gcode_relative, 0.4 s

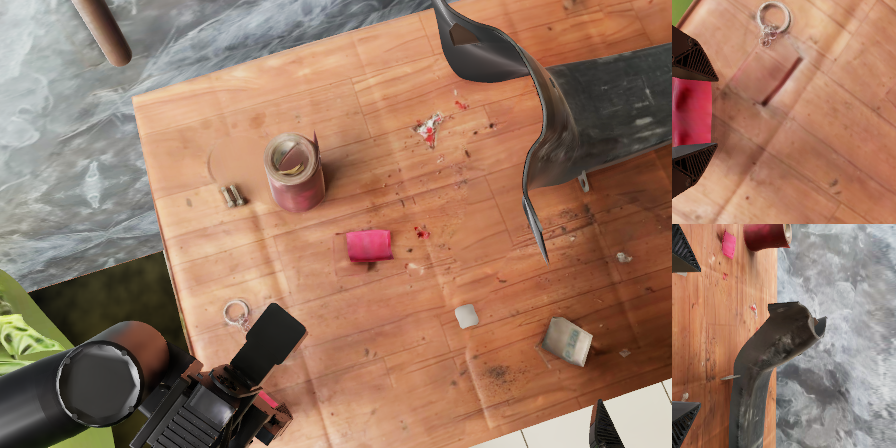R 271 -332 158, 93 27 -26, 28 -96 1, 103. L 260 91 18, 15 -13 -98, -63 -78 0, 56. Camera 208 -6 944, 29 0 -96, -1 -100 0

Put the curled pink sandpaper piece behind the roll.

T2 G91 G1 X0.6 Y0.1 Z0.7 A0.0 B-0.1 C0.0 S15.5
